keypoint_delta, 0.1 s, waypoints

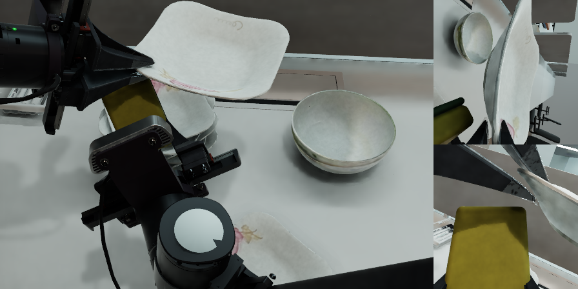R -79 391 375, -30 -9 95, 92 -28 27, 47. L -81 318 403, 82 40 41, 38 -92 14, 9. Camera 609, 0 74 68, 100 0 0

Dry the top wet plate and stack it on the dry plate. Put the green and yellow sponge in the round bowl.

R535499476505514494420538477 L510517498489502518494484526
